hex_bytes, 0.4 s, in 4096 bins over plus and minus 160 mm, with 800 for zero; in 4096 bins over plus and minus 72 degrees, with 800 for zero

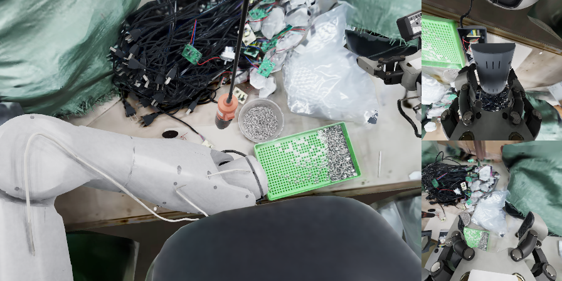R 331 683 307, -33 57 75, 91 -1 41, 121. L 32 897 56, -2 100 5, -92 0 -40, 63. Camera 1023, 0 98 18, 100 0 0

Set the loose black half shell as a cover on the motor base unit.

8008008008008008000008E761F83A8028017F5CF9
